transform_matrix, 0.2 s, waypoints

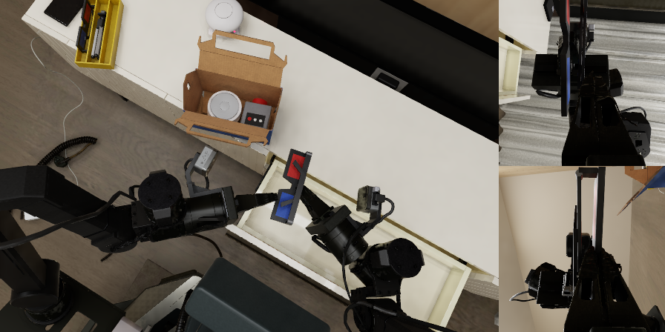R 383 6 242, 33 94 5, -10 8 -99, 5. L 341 38 273, 67 -73 -13, 11 -7 99, 0. Camera 277 43 869, 15 9 -98, 51 -86 0
right matrix: 0.938 -0.102 0.332 0.383 -0.324 0.085 0.942 0.006 -0.125 -0.991 0.046 0.242; gripper: 0.005
left matrix: 0.730 0.113 0.675 0.341 0.683 -0.069 -0.727 0.038 -0.035 0.991 -0.127 0.273; gripper: 0.000

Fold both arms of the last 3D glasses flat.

right matrix: 0.937 -0.107 0.333 0.383 -0.325 0.082 0.942 0.006 -0.128 -0.991 0.042 0.242; gripper: 0.000
left matrix: 0.722 0.109 0.683 0.332 0.691 -0.067 -0.720 0.054 -0.033 0.992 -0.124 0.263; gripper: 0.024
